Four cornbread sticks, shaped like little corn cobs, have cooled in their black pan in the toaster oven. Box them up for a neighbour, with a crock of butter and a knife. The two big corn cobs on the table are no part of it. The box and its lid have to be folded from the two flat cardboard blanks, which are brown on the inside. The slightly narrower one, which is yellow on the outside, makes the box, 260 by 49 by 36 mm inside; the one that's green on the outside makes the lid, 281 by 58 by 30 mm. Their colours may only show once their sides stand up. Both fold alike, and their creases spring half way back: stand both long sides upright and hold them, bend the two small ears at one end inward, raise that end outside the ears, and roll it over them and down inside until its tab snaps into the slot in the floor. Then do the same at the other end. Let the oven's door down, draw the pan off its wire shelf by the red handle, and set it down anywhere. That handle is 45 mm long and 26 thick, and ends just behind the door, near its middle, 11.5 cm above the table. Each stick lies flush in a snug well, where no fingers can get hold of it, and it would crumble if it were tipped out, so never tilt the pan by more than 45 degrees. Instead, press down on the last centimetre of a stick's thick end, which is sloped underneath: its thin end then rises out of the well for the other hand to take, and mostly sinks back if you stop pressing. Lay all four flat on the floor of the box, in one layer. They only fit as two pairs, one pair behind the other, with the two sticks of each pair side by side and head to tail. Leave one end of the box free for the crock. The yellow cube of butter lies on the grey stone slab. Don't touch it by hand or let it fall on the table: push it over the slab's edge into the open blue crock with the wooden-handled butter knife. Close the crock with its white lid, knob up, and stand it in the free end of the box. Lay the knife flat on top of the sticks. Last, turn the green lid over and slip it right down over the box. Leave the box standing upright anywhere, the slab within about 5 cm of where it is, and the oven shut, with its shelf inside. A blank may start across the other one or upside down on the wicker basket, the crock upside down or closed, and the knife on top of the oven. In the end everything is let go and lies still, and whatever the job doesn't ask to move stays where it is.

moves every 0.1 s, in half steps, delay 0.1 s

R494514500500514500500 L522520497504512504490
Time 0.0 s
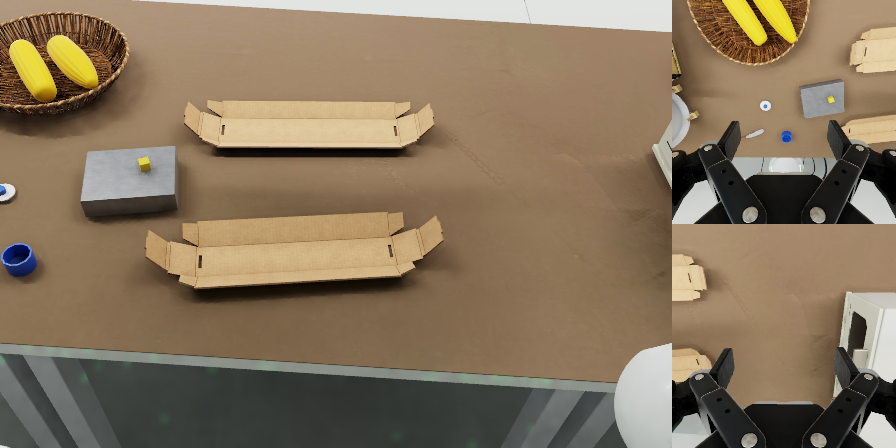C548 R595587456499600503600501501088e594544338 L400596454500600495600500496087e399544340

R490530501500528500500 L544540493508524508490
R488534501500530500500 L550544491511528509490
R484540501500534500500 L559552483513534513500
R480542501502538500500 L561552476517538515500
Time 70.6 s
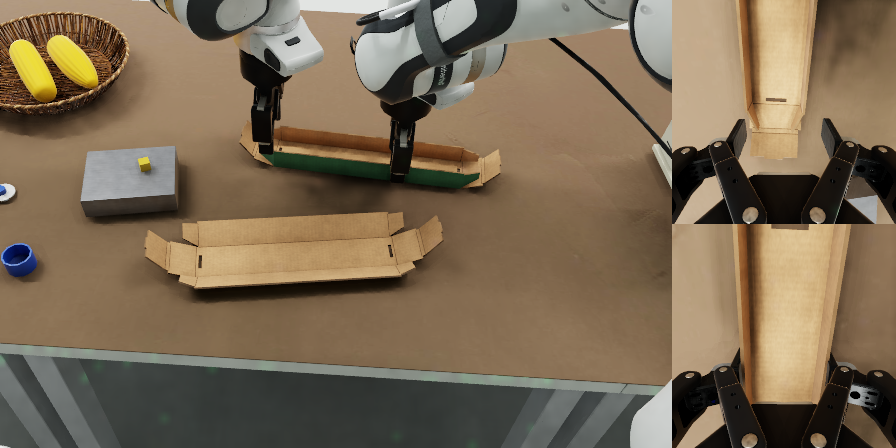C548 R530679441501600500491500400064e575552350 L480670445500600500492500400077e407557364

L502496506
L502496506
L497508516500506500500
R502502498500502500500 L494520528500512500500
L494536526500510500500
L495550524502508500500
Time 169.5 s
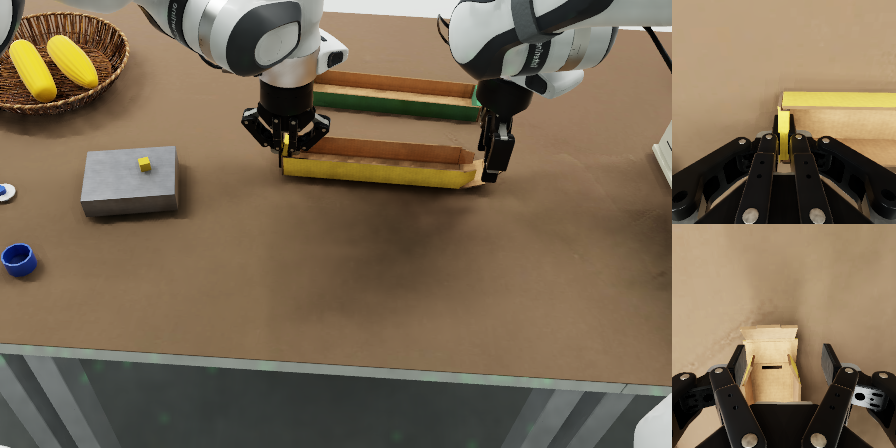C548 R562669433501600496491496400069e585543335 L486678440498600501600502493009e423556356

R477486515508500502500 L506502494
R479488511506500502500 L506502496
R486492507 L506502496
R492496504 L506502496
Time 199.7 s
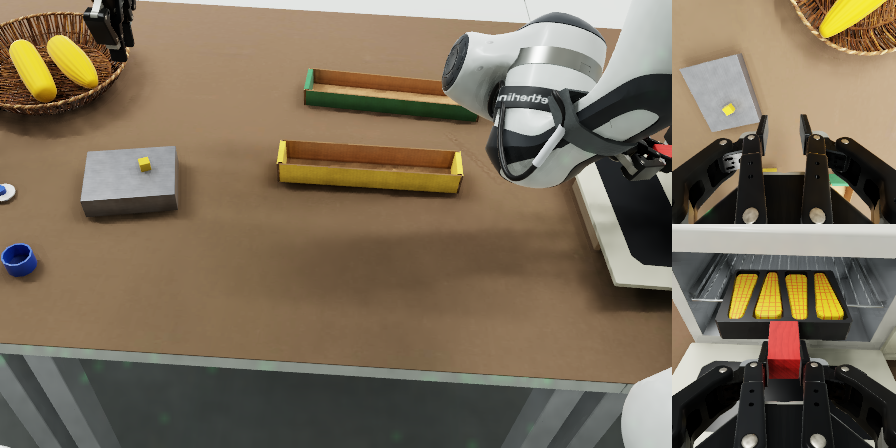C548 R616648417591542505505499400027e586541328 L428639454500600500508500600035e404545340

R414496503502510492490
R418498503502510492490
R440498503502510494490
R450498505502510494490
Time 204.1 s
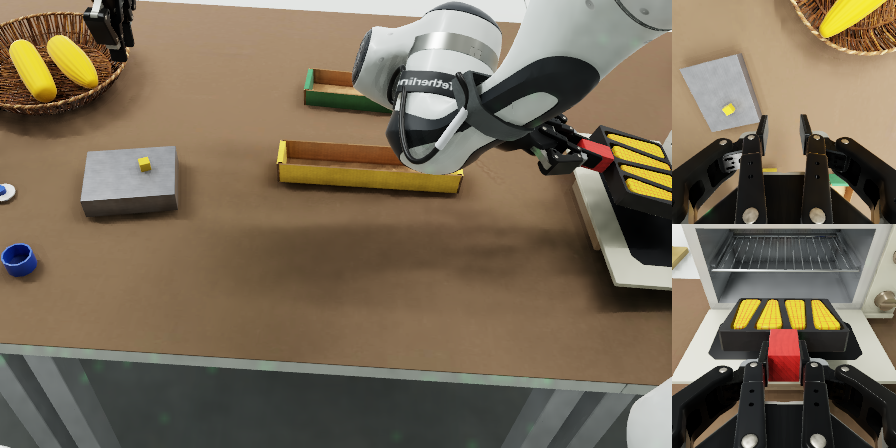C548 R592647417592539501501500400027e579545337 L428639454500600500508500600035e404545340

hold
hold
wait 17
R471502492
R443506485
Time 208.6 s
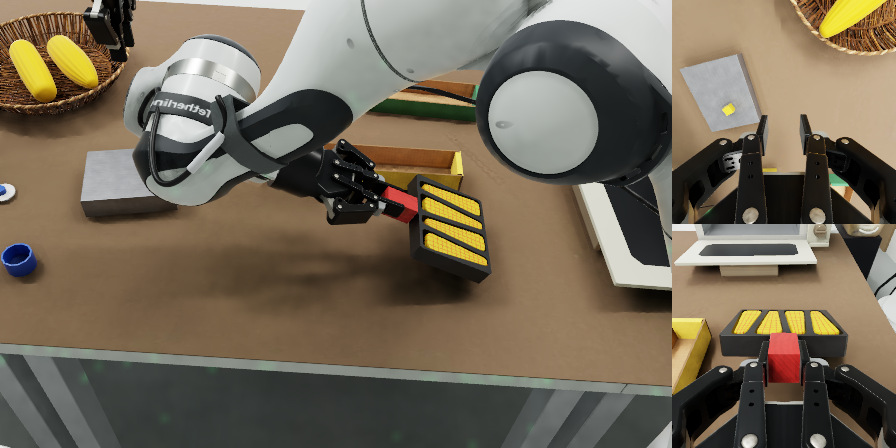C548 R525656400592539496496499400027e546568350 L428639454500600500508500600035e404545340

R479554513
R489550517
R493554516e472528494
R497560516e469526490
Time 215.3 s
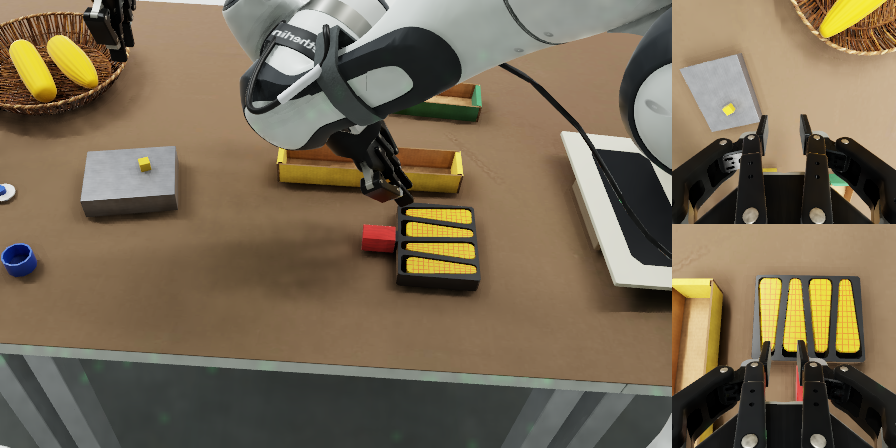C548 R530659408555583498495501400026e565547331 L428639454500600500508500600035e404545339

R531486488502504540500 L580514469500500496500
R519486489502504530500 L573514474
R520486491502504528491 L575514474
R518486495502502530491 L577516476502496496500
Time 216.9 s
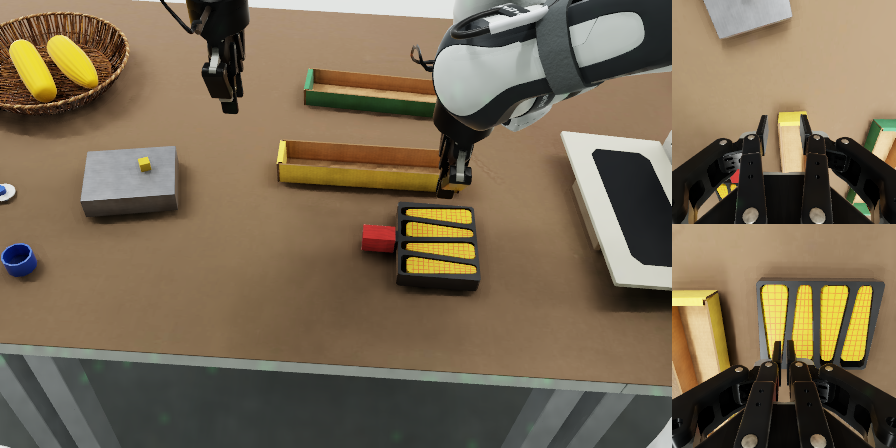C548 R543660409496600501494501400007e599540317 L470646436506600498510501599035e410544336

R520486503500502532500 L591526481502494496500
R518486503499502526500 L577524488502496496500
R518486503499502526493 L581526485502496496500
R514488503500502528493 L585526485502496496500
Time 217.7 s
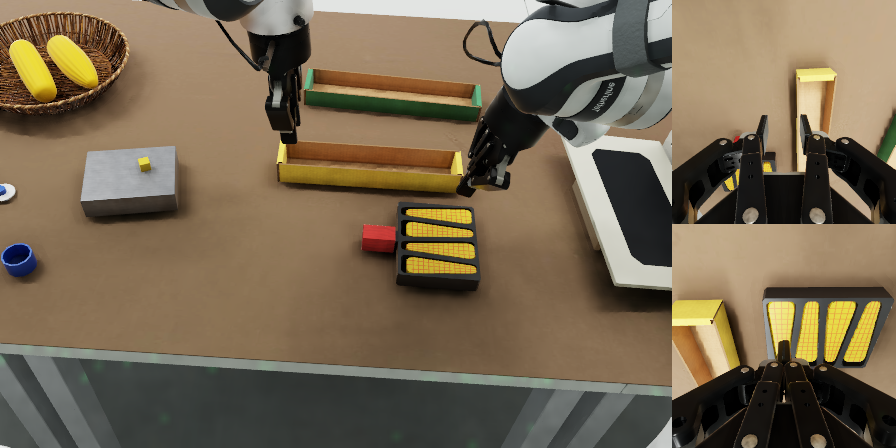C548 R550661411470595503493501400000e610541314 L490650426509600498510501600035e415545337

R500534504499500524500 L601522488500494494500
R500528504499500518500e489500523 L588520493500494494500
R498514508499500510500e483498517 L592520493500496494500
R497502512 L596522493500496494500
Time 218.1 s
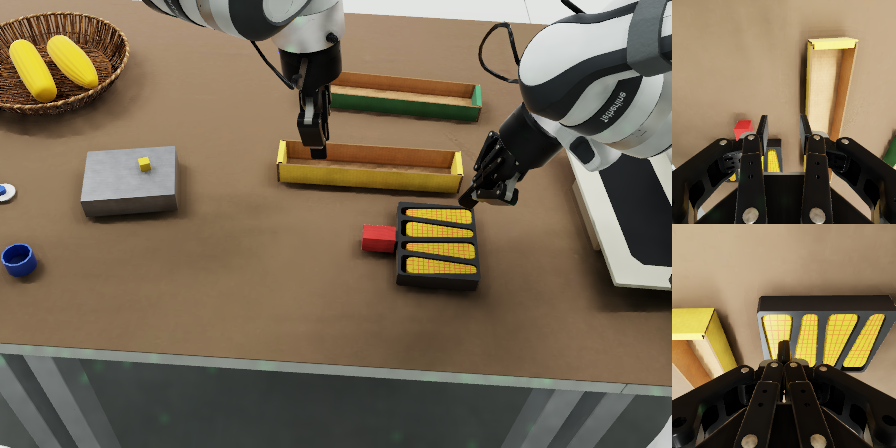C548 R550665409458591504492501400000e612541315 L500652421511599498509501600035e418546339

R495496514 L605522488500496494500
R497494514 L592520493500496496500
R497494514 L596522491500496496500
R497494514 L598522492500496496500
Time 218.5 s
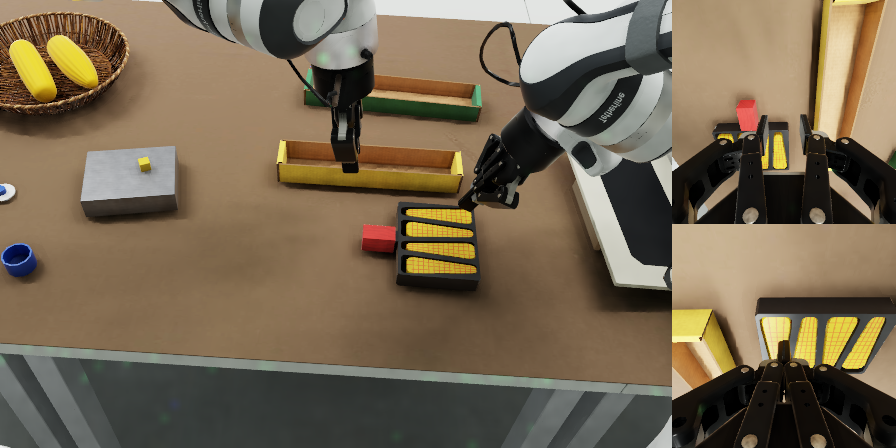C548 R550666409457590504493501400000e612541316 L511654417513599498509501600035e421548340

R497494514 L600522492500496496500
R497494514 L590522497
R497494514 L576530502
R497494514 L561536509502496498500
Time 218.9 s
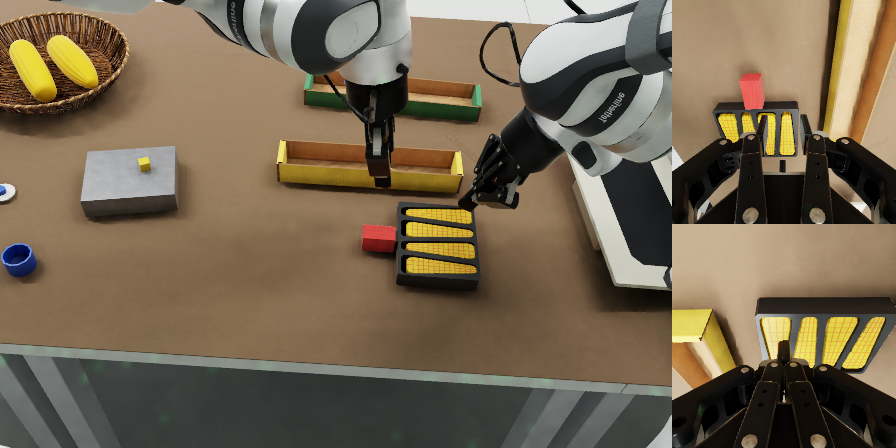C548 R550666409457590504493501400000e612541316 L522656412516599497509502600035e425550343

R497494512 L551540513
R494496506 L543538514
R496498500 L541532514
L539528514
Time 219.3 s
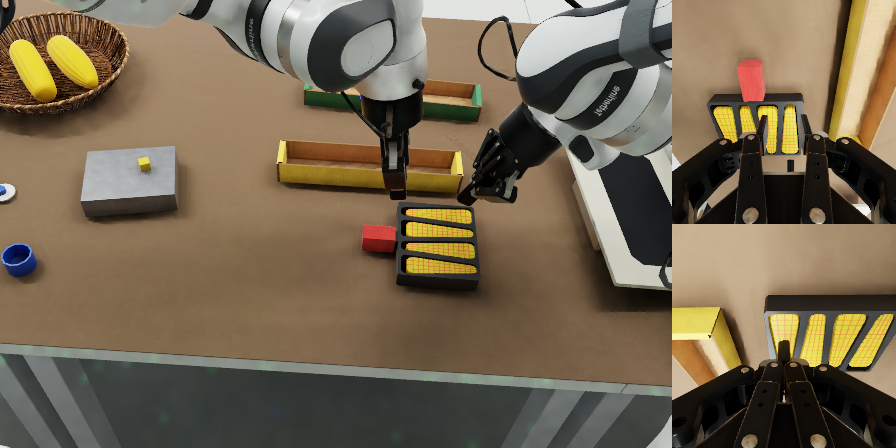C548 R550665411458591504492501400000e610541317 L527660411517599496509502600035e428552345

R498500496 L537524514
R498498496 L535524514
R498498496 L535524514
R498498494 L533522514
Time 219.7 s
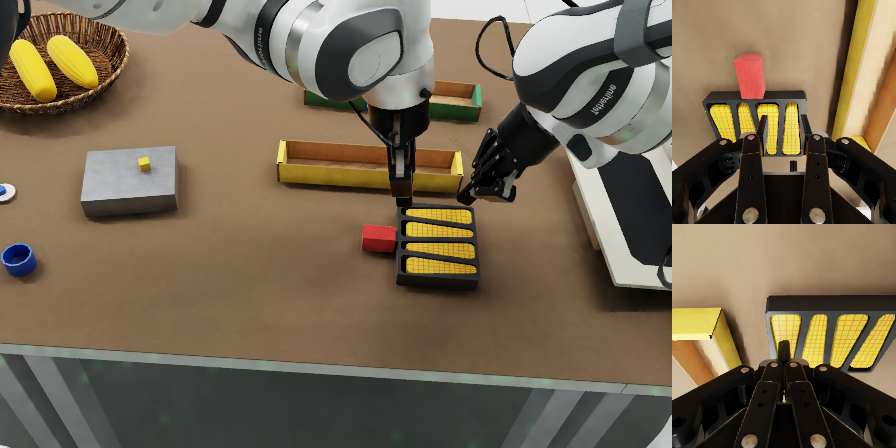C548 R550666412458591504492501400000e609541317 L529663410517599496509502600035e430553346

R498498494 L529518514
R498498494 L525514517
R498498494 L523512517
R498498494 L521510517
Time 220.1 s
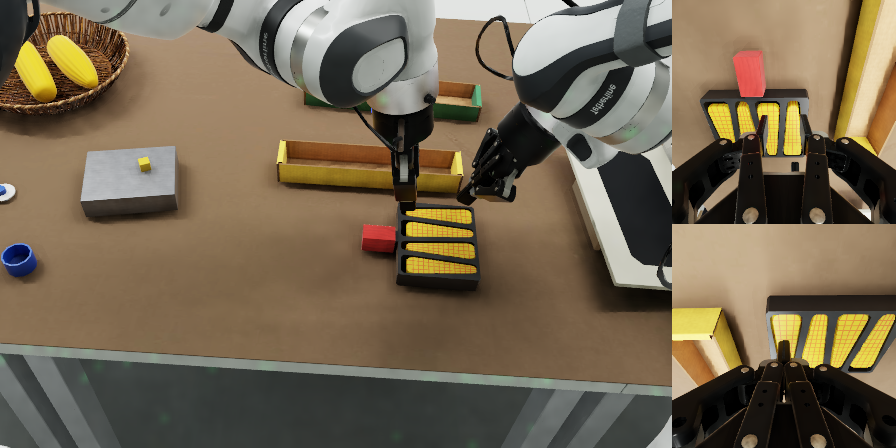C548 R550666412458591504492501400000e609541317 L530664410517599496509502600035e431554347

R498498496 L521510517
R498496496 L519510515
R500496498 L517508513
L515508511
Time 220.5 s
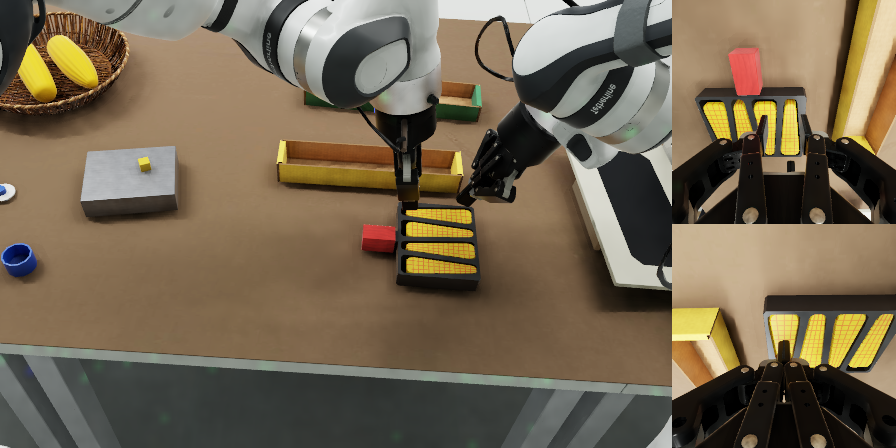C548 R550666411458591503493500400000e609541317 L531664411516599497508501600035e431555347

L513506509
L510506507
L508504506
L508504506
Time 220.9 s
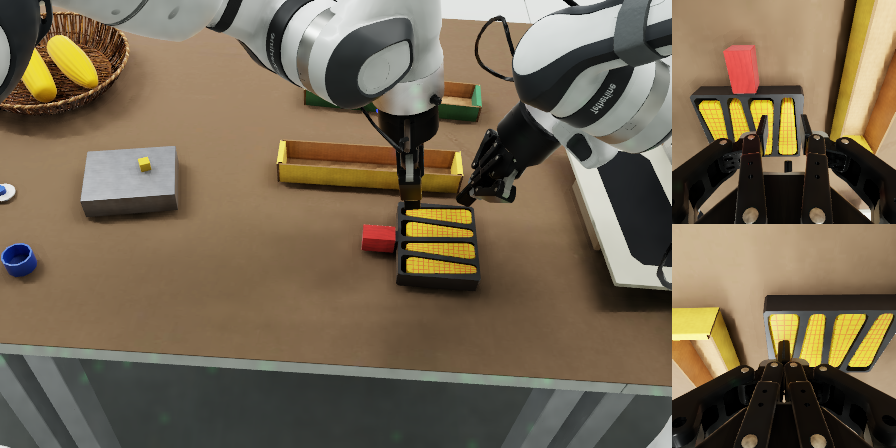C548 R550666411458591503493500400000e609541317 L532665412516599498508501600035e432555348

L506502506
L506502506
L506504506
L506504504
L506504504
L506504504
L506504504
L506504506
L506504504
L504502504
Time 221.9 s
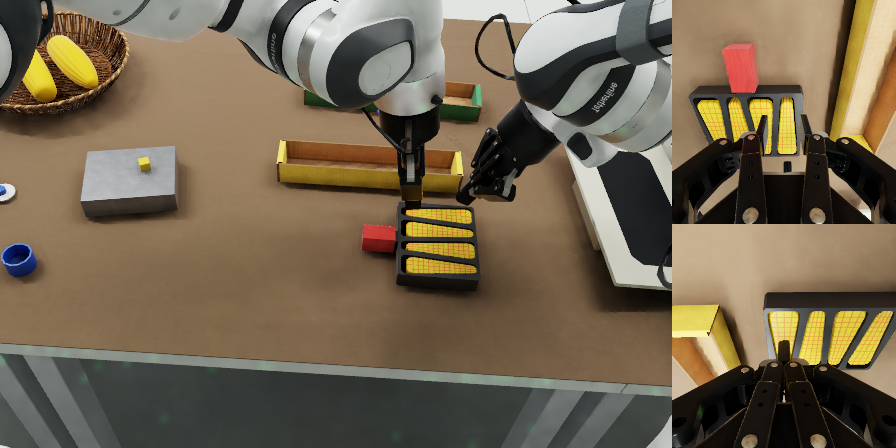C548 R550665411458591503493500400000e610541317 L532665412516599498508501600035e432556348

L504502504
L502500504
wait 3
R502520500500498498500 L504508502500498498500
R504538500500494498500 L506516502
R504546502 L506524500500496498500
R502550506 L506528498500494500500
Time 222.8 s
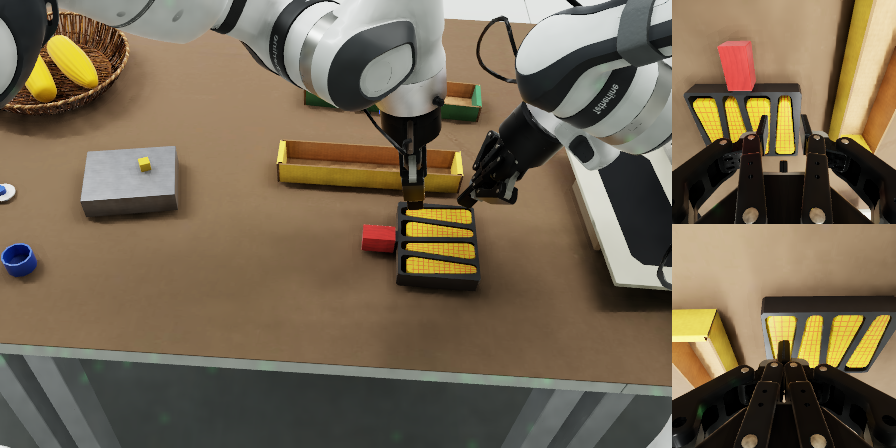C548 R550667410457590502493499400000e610541317 L533666412517599498507500600035e433556349

R499546510 L504526498
R499542514 L502522498
R499538516506498496500 L500518498
R501536518506500496500 L498516500
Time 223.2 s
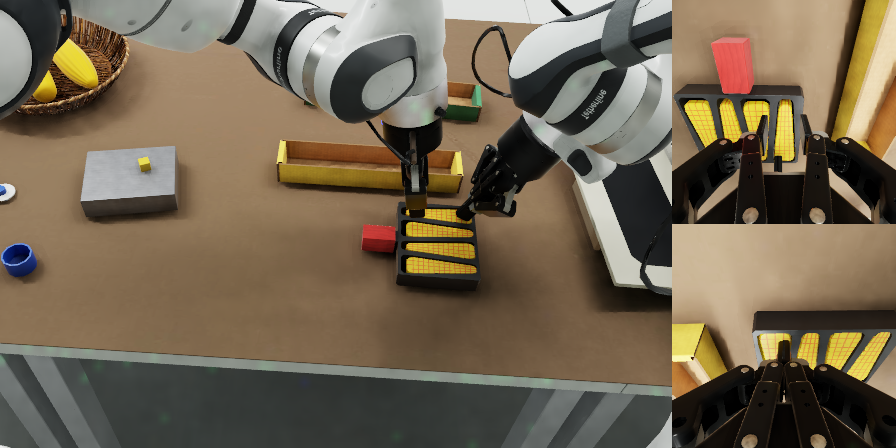C548 R550671409457590500495498400000e607541321 L534670412517599498505501600035e434558350

R501528518506500496500 L498514500
R501524516504498496500 L496514500
R501518514504498494500 L496512498502500500482
R501514514504498496500 L496508498502500500482
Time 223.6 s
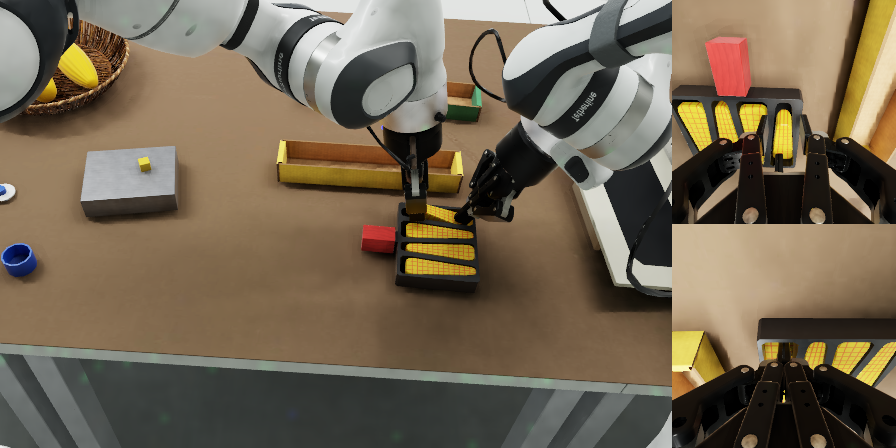C548 R550674410456590501494498400000e604541322 L534672412517599498505501600035e435558351

R501512514504498496500 L496504498500500500483
R501512514504498496500 L494504496
R501512514504498496500 L492504496
R501512514504498496500 L492504496
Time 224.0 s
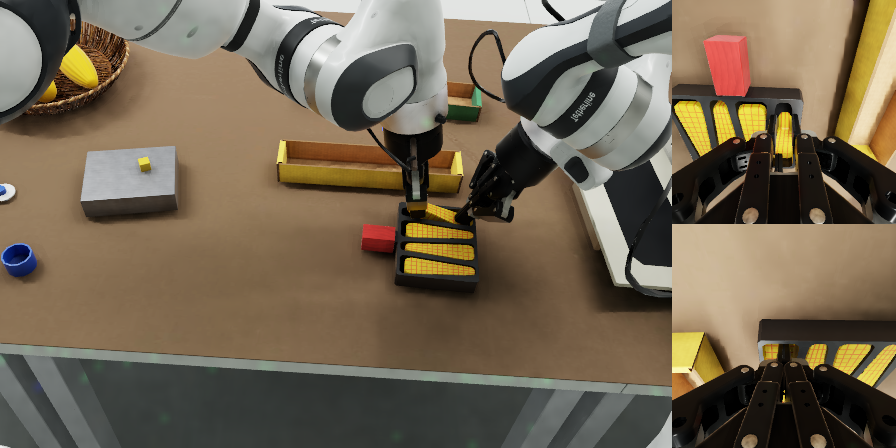C548 R551674410456590501494498400000e604541323 L535672412517598499505500600017e435558351

R499512514504498496500 L492504496
R501512512 L492504496
R501512510 L492504496
R500512506 L492504496
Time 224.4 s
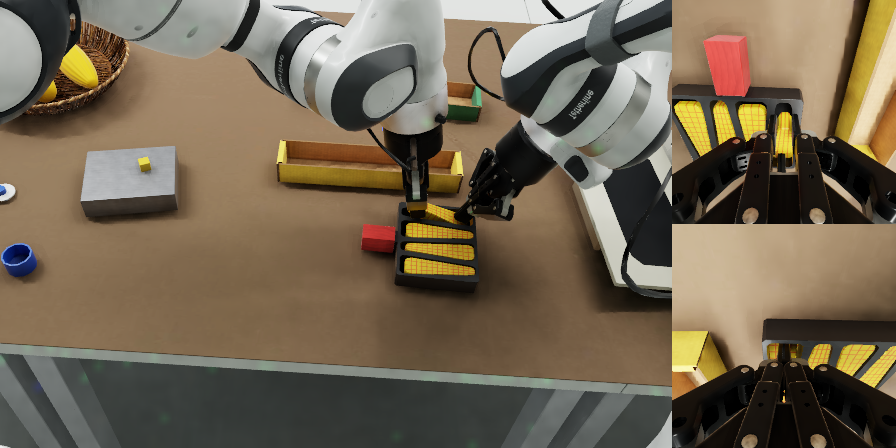C548 R550674411456590501495499400000e603541323 L535672412517598499505500600018e435558351

R500512506 L492504496
R504496504 L492504496500500500482
R510478503 L494502496500500500482
R520456503 L494502496500500500482
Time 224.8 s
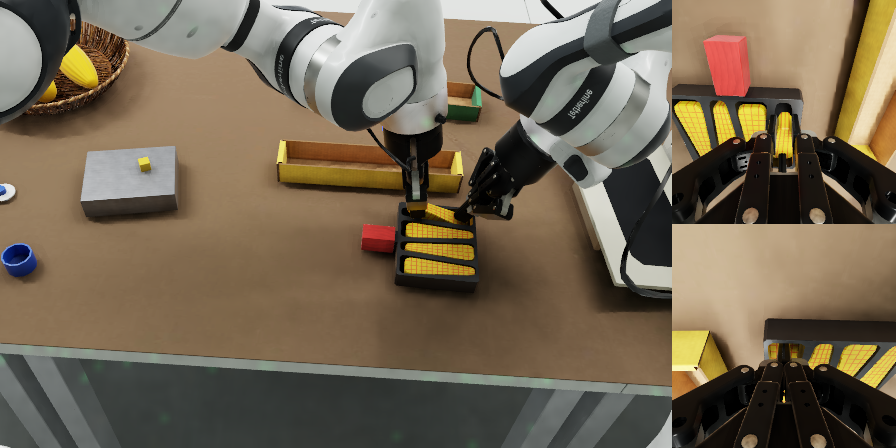C548 R551674411457590501496499400000e603541323 L535672412517598499505500600017e435558351

R530434502 L494504496
R548412499 L492482496
R564398496500504504500 L492460496
R550416493500504506500 L492440496
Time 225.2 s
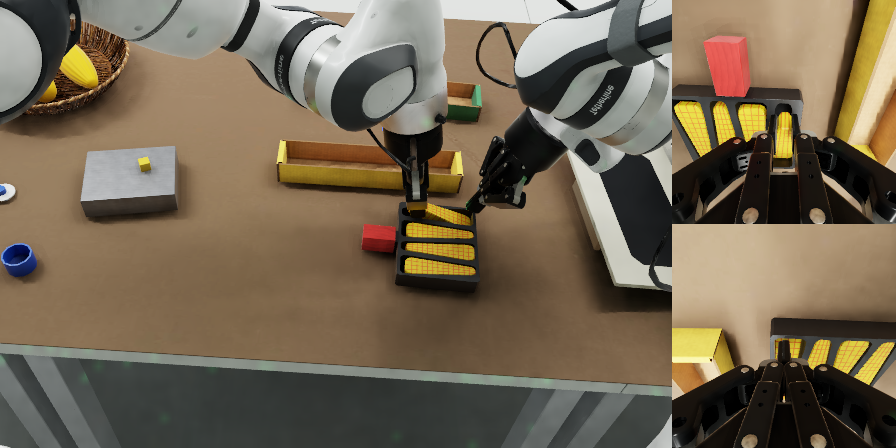C548 R556668412461592501497500400000e608541319 L535672413518598499505500600017e435558351

R528438492502504506500 L492420496
R507464490 L490404509498498504490
R499482488 L489398521498496508490
R499492488e499500484 L487420549499494514490
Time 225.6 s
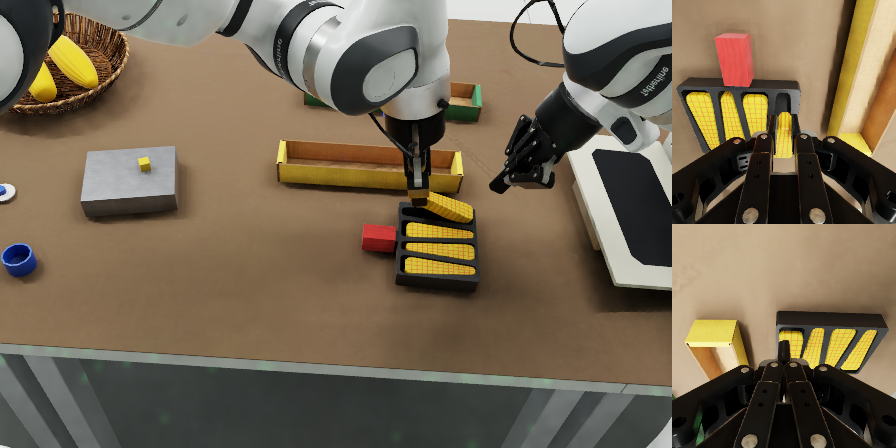C548 R560660412457590502495501400000e616542312 L534665413517599500505500600017e433557349

R501494490e497500486 L486444567499494518490
R504494492 L486468575499494520490
R504494492 L496486566499494518490
R504496492 L505502558499496514490
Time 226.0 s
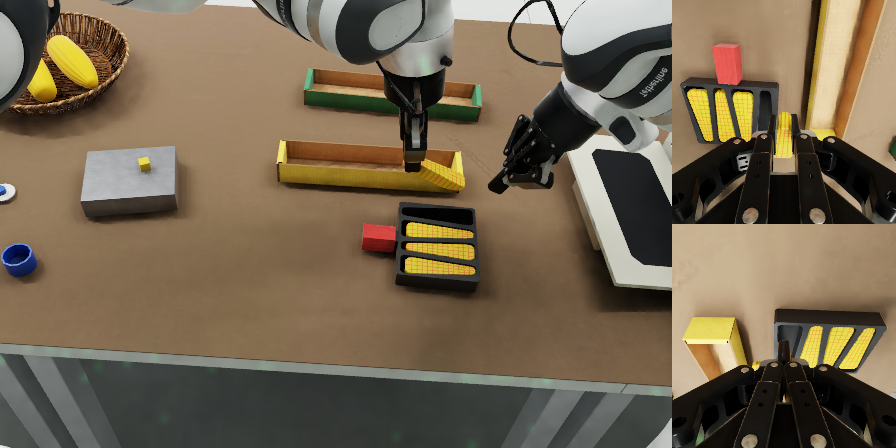C548 R560660412458591503496501400000e615542311 L531656420510599500502500600017e433557350

R504496492 L511508547499496512490
R504496492 L510508539499496512490
R504496494 L508504536501496510490
R502494494 L508500532501498510490
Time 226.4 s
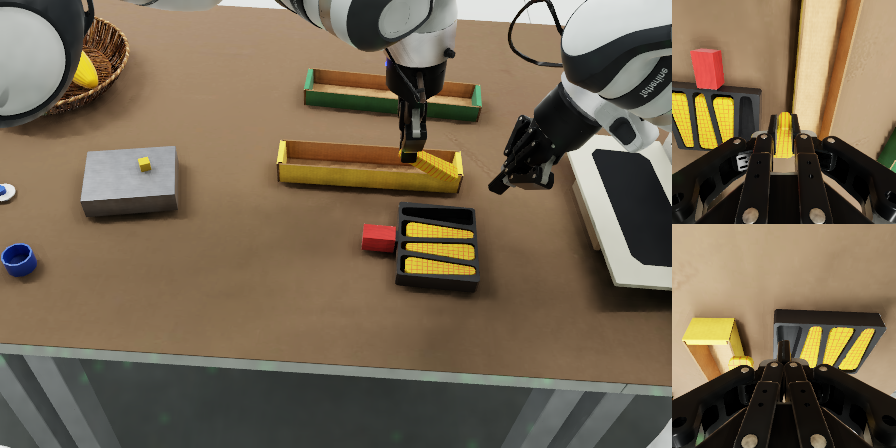C548 R560660412458591502496501400000e615542311 L530659426505600499499501600017e436561354

R502494494 L506496530501498510490
R502496494 L504494528500498508490
R502496494 L504496528500498508490
R502496494 L503494524500498508490
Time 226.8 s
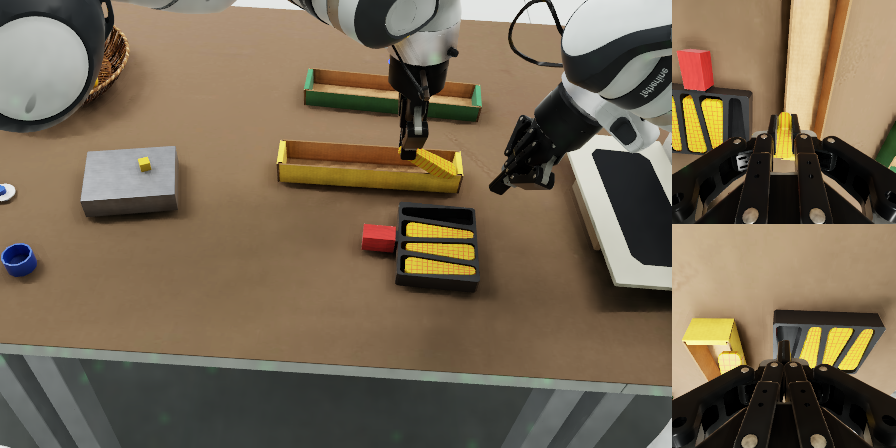C548 R560660412458591502496501400000e615542311 L531660430503600499498501600017e438564356

R500494496 L503494518500500506490
R500494496 L505490514
R500494496 L505490510
R500496496 L502490508
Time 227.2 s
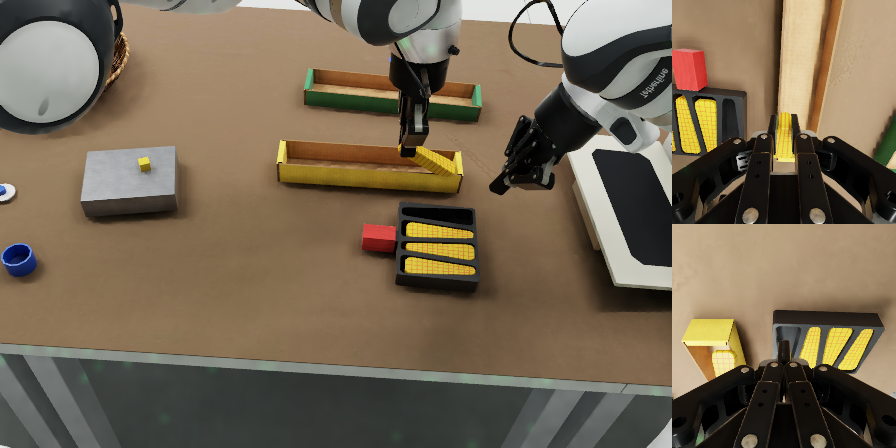C548 R560660411458591502495501400000e615542310 L531660431502600499498501600017e439565357

R502496496 L502490508
R500496496 L502490508
R500496496 L502490508
R500496496 L502490508
R500496496 L502490508
